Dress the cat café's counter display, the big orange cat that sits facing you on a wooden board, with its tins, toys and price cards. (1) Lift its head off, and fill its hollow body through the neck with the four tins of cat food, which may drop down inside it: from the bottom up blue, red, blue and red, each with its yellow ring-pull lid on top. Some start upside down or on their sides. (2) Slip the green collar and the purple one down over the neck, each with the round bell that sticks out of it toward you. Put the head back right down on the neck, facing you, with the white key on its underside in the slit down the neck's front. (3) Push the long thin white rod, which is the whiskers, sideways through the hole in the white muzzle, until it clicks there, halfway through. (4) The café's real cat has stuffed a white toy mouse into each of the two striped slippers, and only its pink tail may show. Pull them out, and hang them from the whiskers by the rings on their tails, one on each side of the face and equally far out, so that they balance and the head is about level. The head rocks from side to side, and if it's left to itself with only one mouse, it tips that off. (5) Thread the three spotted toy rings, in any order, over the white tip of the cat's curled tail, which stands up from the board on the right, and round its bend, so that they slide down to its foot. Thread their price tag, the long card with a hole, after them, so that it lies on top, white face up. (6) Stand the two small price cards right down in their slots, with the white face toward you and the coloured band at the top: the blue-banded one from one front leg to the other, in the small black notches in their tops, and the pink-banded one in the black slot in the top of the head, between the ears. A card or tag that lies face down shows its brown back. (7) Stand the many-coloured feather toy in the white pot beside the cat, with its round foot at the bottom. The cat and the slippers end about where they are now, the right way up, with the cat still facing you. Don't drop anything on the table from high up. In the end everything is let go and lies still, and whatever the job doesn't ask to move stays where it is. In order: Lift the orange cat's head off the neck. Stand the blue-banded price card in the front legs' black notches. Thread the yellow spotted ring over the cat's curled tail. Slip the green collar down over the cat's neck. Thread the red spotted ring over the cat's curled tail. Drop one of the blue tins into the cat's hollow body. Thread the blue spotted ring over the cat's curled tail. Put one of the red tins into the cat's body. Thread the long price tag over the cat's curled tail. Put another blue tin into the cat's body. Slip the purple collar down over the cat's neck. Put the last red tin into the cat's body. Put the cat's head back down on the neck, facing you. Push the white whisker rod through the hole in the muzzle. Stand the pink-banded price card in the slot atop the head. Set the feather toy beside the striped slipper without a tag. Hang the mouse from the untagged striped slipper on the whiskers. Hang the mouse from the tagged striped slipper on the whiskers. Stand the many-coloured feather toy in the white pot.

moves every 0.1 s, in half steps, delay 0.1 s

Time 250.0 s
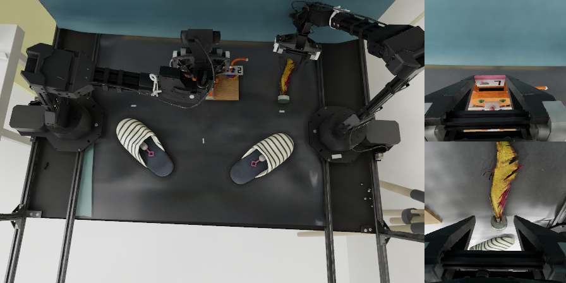C576 R569715371491592462597500477056 L495671364501547588600502498043

R507510488495496497500
R507510488495496497500
R505510488497496497500
R506508490
R505504495
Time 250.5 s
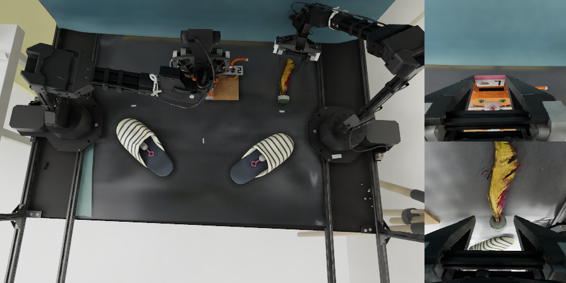C576 R570716370493592461597498477056 L495671364501547588600502498043

hold
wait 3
L500506500
L500510500499502496490
L500518500
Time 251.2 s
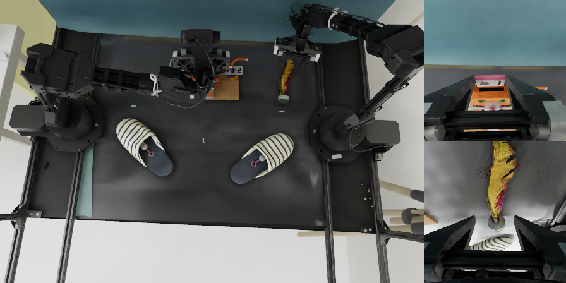C576 R570716370493592461598498478056 L495673364502547588600500497043

L498518501498502494490
L498516501498502494490
L496510499
L496500501
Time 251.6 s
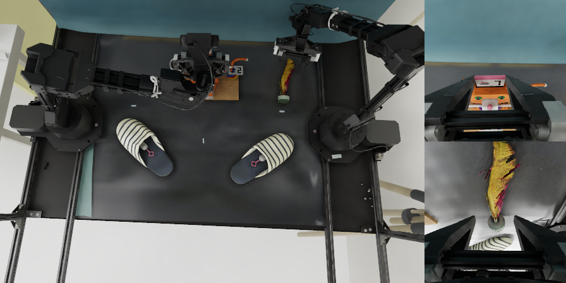C576 R570716370493592461598498478056 L495676364504548588600499496043

L496494499
L496492499
L494492502
L496492499
L498494499
L498494499
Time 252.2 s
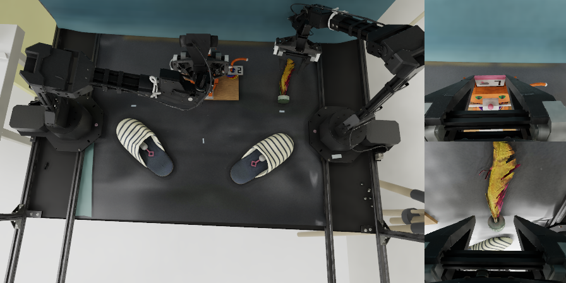C576 R570716370493592461598498478056 L495676364505548588600498496043

hold
hold
hold
hold
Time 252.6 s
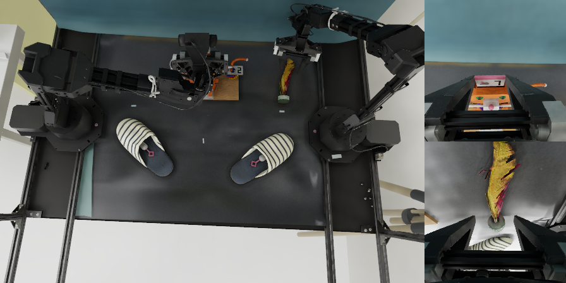C576 R570716370493592461598498478056 L495675364505548588600498496043

hold
L500506500
L501512502
L502518499
L502520499
L502516501
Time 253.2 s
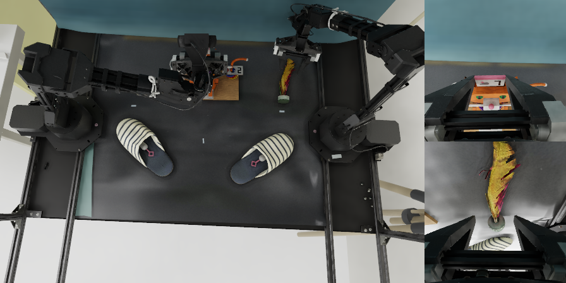C576 R570716370493592461598498478056 L494676364505548588600497496043

L502514501
L502512499
L502514499
L502512499
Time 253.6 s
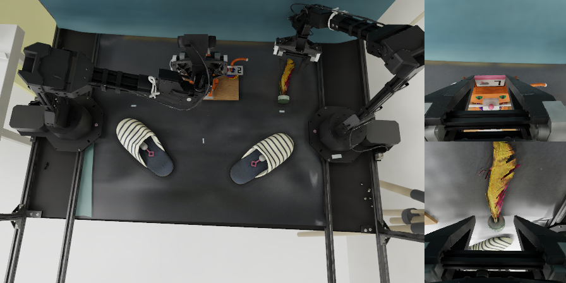C576 R570716370493592461598498478056 L495677364505548588600497496043

L502510499
L500504500
hold
hold
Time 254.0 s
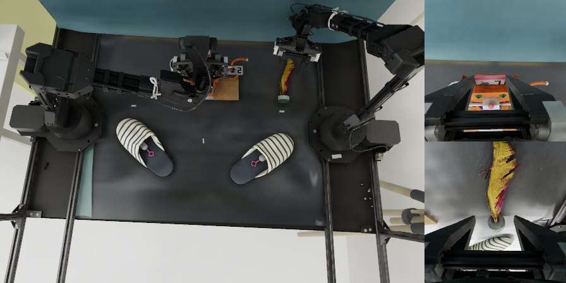C576 R570716370493592461598498478056 L495678364505548588600498496043

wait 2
R497524497500498500500
R496542491498494501500
R495550489498492501500
R496544485
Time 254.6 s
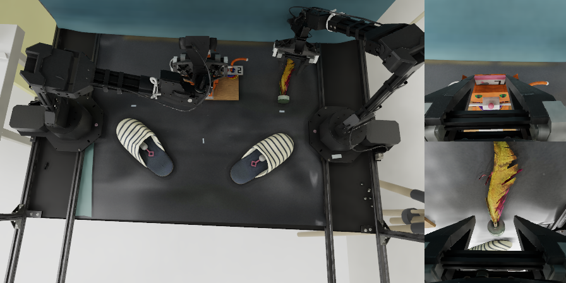C576 R570722369494592461598498481056 L495678364505548588600498496043

R496536485
R498528486
R498524486
R499522488
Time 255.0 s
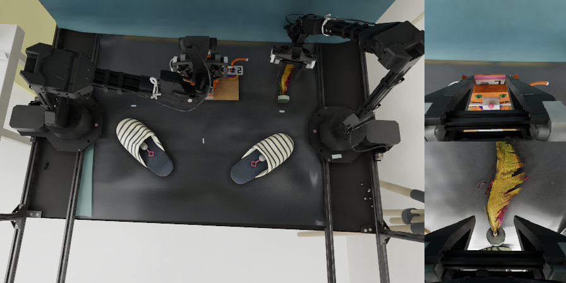C576 R569726367494592461598498481056 L495678364505548588600498496043

R499520488
R497520488
R497518488
R497514490
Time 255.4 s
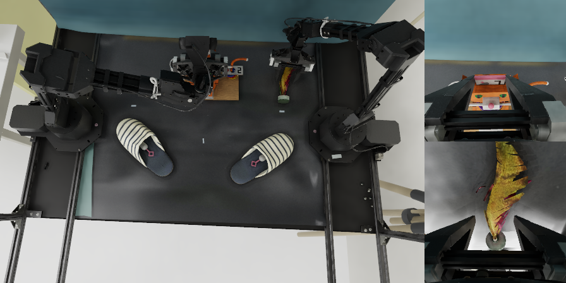C576 R569729366494592461598498481056 L495678364505548588600498496043

R498508492
R500506492
R500504494
R500504494
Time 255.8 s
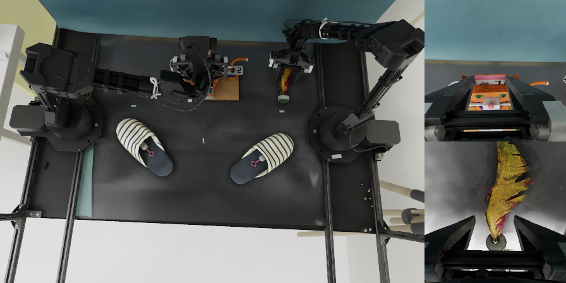C576 R569730366494592461598498481056 L495678364505548588600498496043

R500504494
R498504494
R501502498
hold
hold
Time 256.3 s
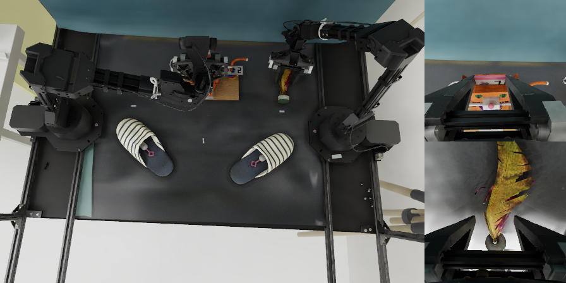C576 R569730365495592460598498482056 L495678364505548588600498496043

hold
R500500500499502498460 L502500499500500500514
R500500500499502498460 L500500500500500500508
R500500500500500500460
R500500500502500499476
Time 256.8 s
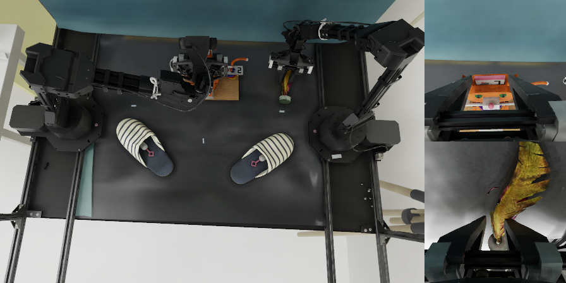C576 R569730365495591460598498482022 L495678364505548588600498496051

R501500502500502500478
R500498500500500500478
R501500502500500500478
R501494502 L499492490
R500488500 L499490482
R501486502 L500488475
R497484503 L502486475
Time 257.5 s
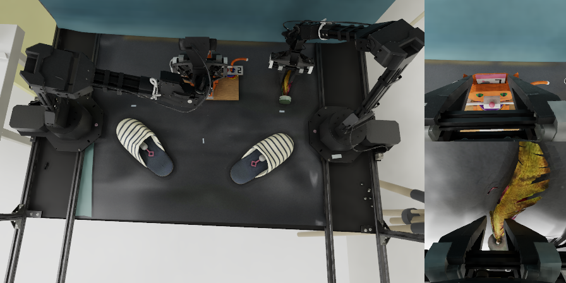C576 R569730365495591459598497482022 L494678361504548588600499496050

R497484505 L501484479
R498484507 L502482483
R496484507 L502482483
R496484507 L501482481
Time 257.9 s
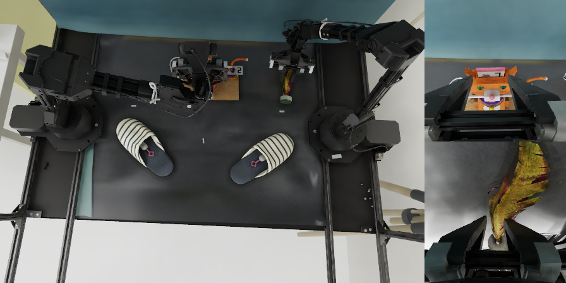C576 R570728364495591459598497482022 L494676359504548588600499496050

R496486509 L500486485
R496488509 L502486491
R496490507 L503488495
R496490507 L501488498
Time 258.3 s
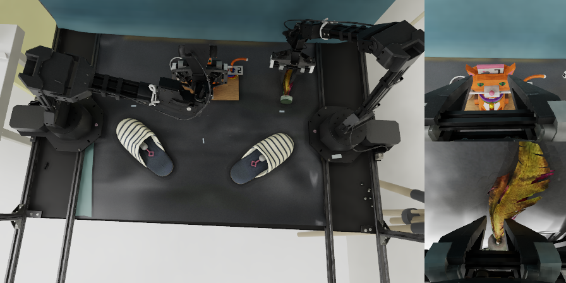C576 R570728364496591459598497482022 L494676358504548588600499496050

R494490510 L501490498
R496492509 L501490498
R496492507 L499492498
R499496504 L498494499
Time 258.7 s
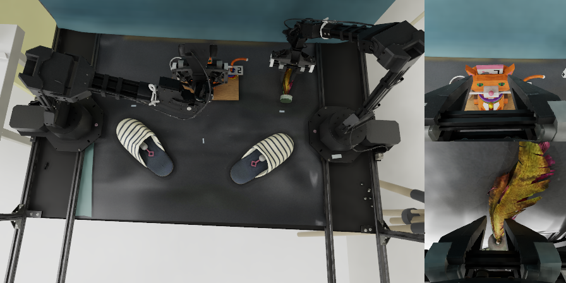C576 R569727365495591460598497482022 L494675358504548588600498496050

L499494498
L499496498
hold
hold
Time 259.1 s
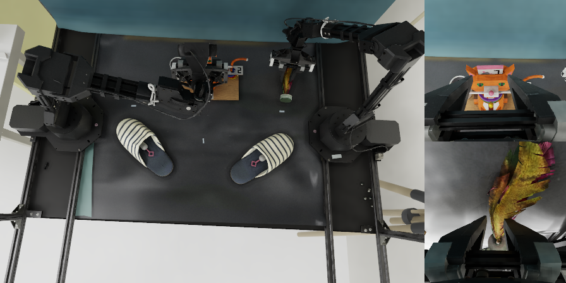C576 R569727365495591460598498482022 L494675357505548588600498496050

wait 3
L492504486494512510500
L482506470491524521500
L472512458489530528500
L470516456489532528500
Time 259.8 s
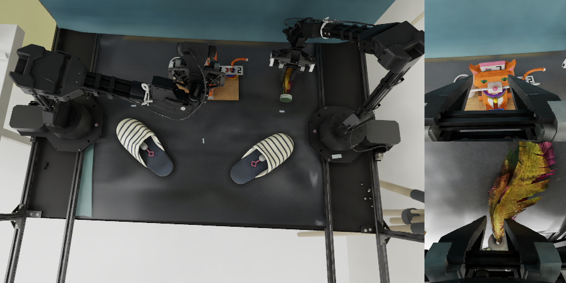C576 R569727365495591460598498482022 L492674353510552585599507485050

L466522457487532530500
L464524460487534530500
L463528462487532530500
L463528462489532530500
